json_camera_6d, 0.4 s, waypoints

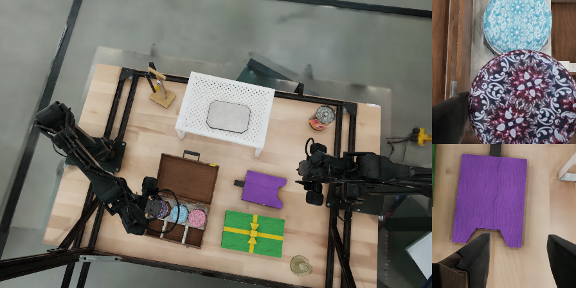R 268 102 937, -46 17 87, 17 -95 27, 34. L -208 226 1025, 43 33 84, -22 94 -26, 61. Camera 1147, 0 -27 -96
{"right": {"position": [0.268, 0.102, 0.937], "rotation": [-0.873, -0.268, -0.407, 0.166, -0.949, 0.268], "gripper": 0.034}, "left": {"position": [-0.208, 0.226, 1.025], "rotation": [0.877, 0.074, -0.474, -0.220, 0.940, -0.262], "gripper": 0.061}}

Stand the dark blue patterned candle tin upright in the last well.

{"right": {"position": [0.268, 0.102, 0.937], "rotation": [-0.873, -0.268, -0.407, 0.166, -0.949, 0.268], "gripper": 0.034}, "left": {"position": [-0.208, 0.228, 1.033], "rotation": [0.877, 0.071, -0.476, -0.221, 0.938, -0.268], "gripper": 0.050}}
